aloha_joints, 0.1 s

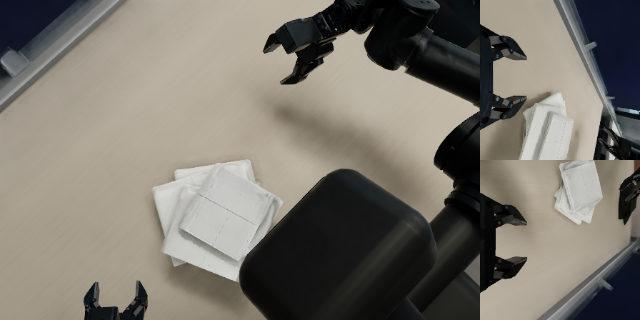R joints 14 -42 3 -110 9 19 63, 367 -270 139, 25 56 -79, 96 -28 10, 66. L joints 53 40 11 -130 11 20 -23, 267 263 139, 60 -47 -65, -68 -73 -11, 71. Camera 158 44 1168, 12 -12 -99, -70 -71 0
[0.931, 0.696, 0.193, -2.269, 0.197, 0.346, -0.407, 0.67, 0.249, -0.735, 0.044, -1.916, 0.159, 0.333, 1.107, 0.62]

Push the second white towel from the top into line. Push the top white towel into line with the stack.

[0.985, 0.744, 0.178, -2.296, 0.151, 0.363, -0.430, 0.62, 0.211, -0.756, 0.143, -1.936, 0.217, 0.314, 1.141, 0.55]
